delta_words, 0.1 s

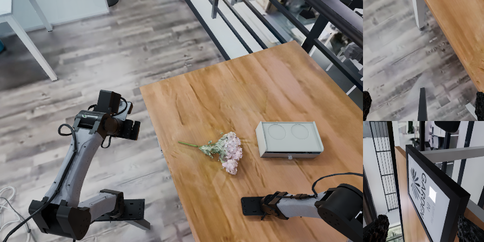R 633 892 3, 83 40 39, -37 92 -15, 63. L -226 731 394, 8 91 40, 98 -1 -19, 94. Camera 952, -2 86 51, 100 2 0

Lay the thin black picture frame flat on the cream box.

R left 1 down 11 away 1 tipaway 1 tipright 1 open 2 L right 0 tipaway 0
